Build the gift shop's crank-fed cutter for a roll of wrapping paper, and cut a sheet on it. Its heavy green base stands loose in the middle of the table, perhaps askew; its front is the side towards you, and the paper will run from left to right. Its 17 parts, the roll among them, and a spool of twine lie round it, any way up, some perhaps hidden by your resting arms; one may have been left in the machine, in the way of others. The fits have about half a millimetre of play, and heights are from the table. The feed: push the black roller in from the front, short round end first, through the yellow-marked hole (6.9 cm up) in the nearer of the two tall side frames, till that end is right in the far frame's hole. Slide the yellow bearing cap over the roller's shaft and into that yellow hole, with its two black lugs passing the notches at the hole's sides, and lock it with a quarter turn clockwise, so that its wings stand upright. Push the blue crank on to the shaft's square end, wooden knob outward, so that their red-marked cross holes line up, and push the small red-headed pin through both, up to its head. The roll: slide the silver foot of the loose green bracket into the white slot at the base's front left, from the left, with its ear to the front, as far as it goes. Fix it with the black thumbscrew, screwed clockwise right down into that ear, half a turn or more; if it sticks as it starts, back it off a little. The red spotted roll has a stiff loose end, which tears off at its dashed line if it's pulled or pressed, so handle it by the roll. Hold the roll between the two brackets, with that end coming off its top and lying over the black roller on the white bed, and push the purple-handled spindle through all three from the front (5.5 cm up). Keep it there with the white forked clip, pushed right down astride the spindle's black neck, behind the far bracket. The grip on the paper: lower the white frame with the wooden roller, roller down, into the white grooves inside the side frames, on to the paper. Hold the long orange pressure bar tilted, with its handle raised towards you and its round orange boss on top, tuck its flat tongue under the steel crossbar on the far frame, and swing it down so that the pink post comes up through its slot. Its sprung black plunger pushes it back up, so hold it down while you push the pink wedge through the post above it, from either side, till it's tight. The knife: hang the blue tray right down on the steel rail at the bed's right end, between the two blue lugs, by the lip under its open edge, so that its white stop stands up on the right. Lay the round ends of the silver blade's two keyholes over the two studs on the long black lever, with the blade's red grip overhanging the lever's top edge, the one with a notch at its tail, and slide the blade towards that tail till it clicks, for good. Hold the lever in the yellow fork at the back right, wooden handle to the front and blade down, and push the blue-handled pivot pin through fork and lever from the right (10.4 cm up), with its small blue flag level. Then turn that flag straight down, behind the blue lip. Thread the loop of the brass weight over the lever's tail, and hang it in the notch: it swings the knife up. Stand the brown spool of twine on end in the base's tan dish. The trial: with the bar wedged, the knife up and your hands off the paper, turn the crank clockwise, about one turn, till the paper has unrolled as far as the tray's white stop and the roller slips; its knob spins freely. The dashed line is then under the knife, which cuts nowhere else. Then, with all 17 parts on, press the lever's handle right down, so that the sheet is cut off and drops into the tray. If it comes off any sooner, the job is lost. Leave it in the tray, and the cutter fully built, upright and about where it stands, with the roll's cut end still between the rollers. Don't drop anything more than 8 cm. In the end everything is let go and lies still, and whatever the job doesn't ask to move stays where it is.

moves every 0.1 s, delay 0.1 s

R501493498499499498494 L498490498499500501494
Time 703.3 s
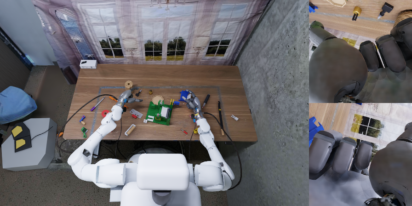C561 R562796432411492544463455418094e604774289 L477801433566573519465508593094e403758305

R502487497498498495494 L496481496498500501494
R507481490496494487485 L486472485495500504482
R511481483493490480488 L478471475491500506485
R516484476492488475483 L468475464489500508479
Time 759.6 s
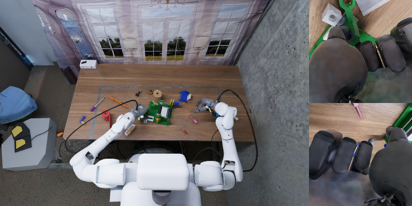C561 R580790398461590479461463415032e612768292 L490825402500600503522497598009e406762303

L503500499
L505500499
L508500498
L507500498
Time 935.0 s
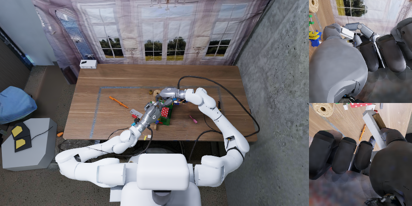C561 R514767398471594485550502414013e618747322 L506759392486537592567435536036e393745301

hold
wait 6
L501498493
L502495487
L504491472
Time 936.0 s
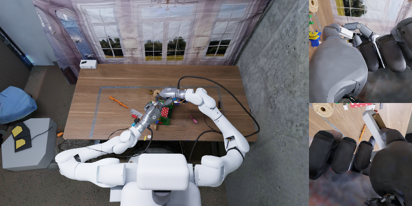C561 R514767398471594485550502414013e618747322 L506758391486536592567435536036e393744300

L505488460
R506497502503496498490 L488506460488495504495
R513494504507493495490 L469526467478490509495
R520491510513488491490 L460539491479490511500
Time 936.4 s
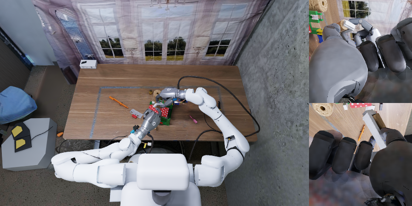C561 R516766397473595486554503416013e618746323 L502759378479545587567442547035e390739297

R524491513517483488490 L460542513483492509500
R520496515519481486490 L457547531485492509496
R515501516519481486490 L458547538487493509500
R505510513519480487490 L460546543489493508500e504511507
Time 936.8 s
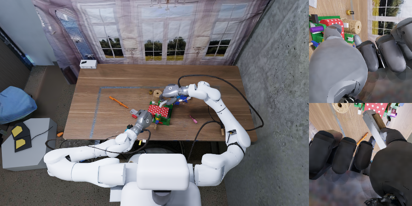C561 R524765401492600505573510433013e617740329 L486778383463563569567466567030e387730298

R500517514519480487490 L462547545490493507500e507522508
R490528511519479486490 L463547546491493506500
R484535510518479486490 L462549546490494506500
R478543506515481489490 L463548546490494505500
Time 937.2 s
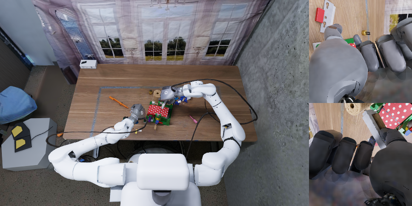C561 R524775407508594533591507459013e610740336 L472797399452568555563483576029e390737303

R476547505513484491490 L463549547491494505500
R481541500507491495490 L466547543492495504500
R486532496502496498490 L468546539492496504500
R494517498e503499499 L474535529495497503500
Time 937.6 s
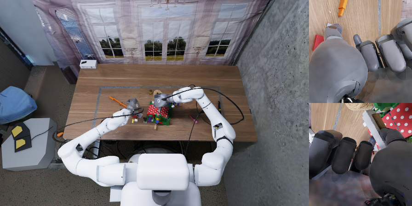C561 R517791409511587549597500477013e602745338 L460816417444570544559496581029e396744311

R497506497e508492501 L480526521
L490514509
R499498501 L496507502
R498499500 L501502499
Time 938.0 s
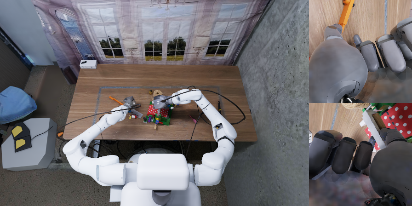C561 R516794409511587549597500477013e603745338 L453824424442570540557500582029e400747315

R498499500 L501502499
R499499501 L502502499
L502502499
R499498500 L501502499
L501502499
L501502499
L501502499
L501502499
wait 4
R500503500501500502490
R501506500501499504490
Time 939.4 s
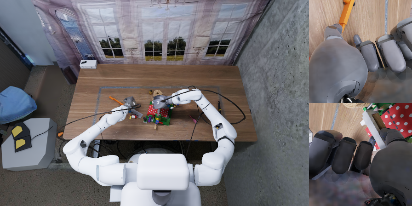C561 R516794409510586549597501478013e604745338 L453824424442571541557500582029e400747315

R502507499
R502507499
R501506500e505496499
R501505500e505495500
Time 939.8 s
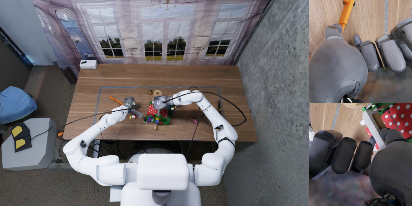C561 R516796409507587550598504478013e605746336 L453824424442571541557500582029e400747315

R501503500
hold
hold
hold
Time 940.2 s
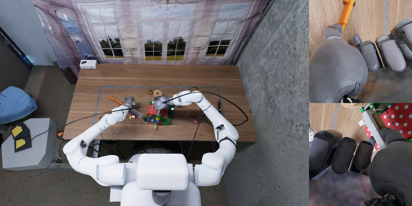C561 R516797409508587549598504478013e606745336 L453824424442571540557500582029e400747315

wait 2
R499501501500501500490
R499502501
R500503499
R500504498
R500504499
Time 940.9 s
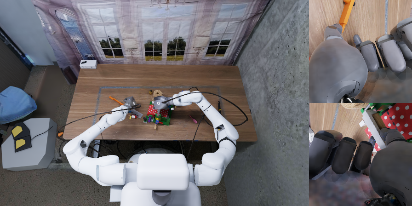C561 R516797409508586550597504478013e606745336 L453824424442571540557500582029e400747315

R500506500
R500508499e503498499
R500509499e503497499
R500500500
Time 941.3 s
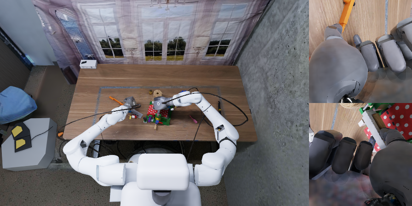C561 R516799409507586550597504478012e606745336 L453824424442571540557500582029e400747315

R500500500
hold
hold
hold
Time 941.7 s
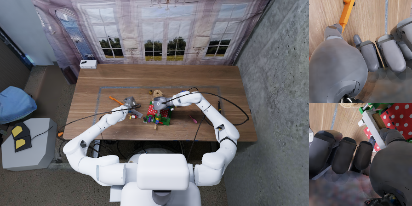C561 R516799409508586550597504478012e606744336 L453824424442571540557500582029e400747315

hold
R501501500500500501490
R501502499
R502502499
R500500500
hold
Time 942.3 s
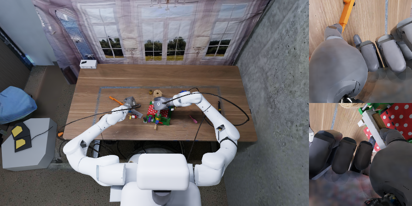C561 R516799409507586550597505478012e607744336 L453824424442571540557500582029e400747315

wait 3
R501500500
hold
R502501499
R502501499
R502502499
R501503499
R501504499
R501504500
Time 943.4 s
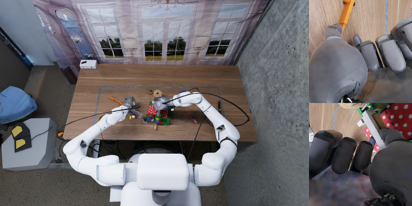C561 R516799409507587550597505478012e607744336 L453824424442571540557500582029e400747315

R501506500
R501508499
R501508499
R501509499
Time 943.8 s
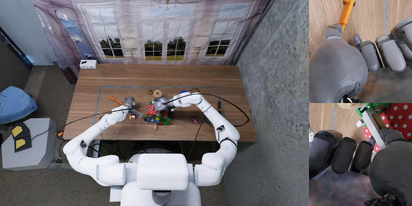C561 R516801409507586550597505478012e607745335 L453824424442571540557500582029e400747315

R501509500
R501508499
R501508499
R501509499
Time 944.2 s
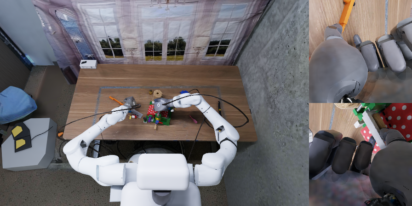C561 R516803409507586550597505478012e607746335 L453824424442571540557500582029e400747315

R501509499
R501507499
R501505499
R501504500
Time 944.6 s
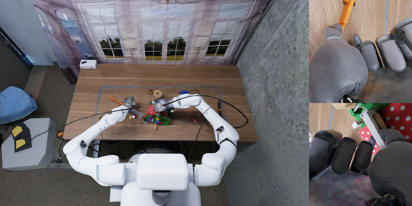C561 R516805409507586550597505478012e606747335 L453824424442571540557500582029e400747315

R501504500
R501504499
R501503499
R501502499
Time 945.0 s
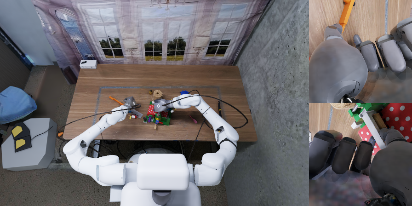C561 R516806409507586550597505478012e606747335 L453824424442571540557500582029e400747315

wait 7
R501501500499500499514
R501501500499500499513
R501501500500500499511
hold
hold
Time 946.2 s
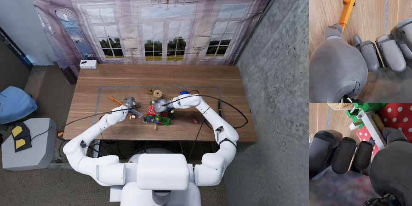C561 R517806409508587549597504478021e606747335 L453824424442571540557500582029e400748315

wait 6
L495505503
L491510505
L487513506
L489511506
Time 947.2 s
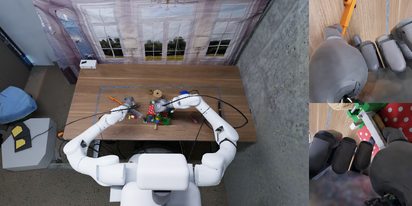C561 R517806409508587549597504477021e606747335 L451827425442571541557500582029e400748315

L490510505
L492507505
L493505505
L497502503
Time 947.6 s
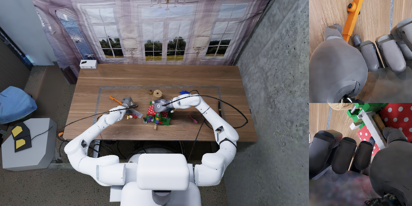C561 R517806409508587549597504477021e606747335 L448831427442571540557500582029e401749316

L497502503
L496503504
L495504504
L495504504
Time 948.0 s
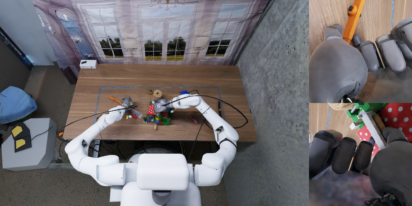C561 R517806409508587549597504477021e606747335 L447832428442571540557500582029e401749316

L497502503500500500472
L497501501500500500472
L499499501500500500495
hold
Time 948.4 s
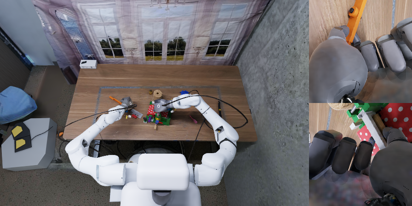C561 R517806409508587549597504477021e606747335 L446833429442571541557500582005e402749316

hold
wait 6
R499494497 L500494500
R499489494 L500487500
R498478488 L502468500498497497498
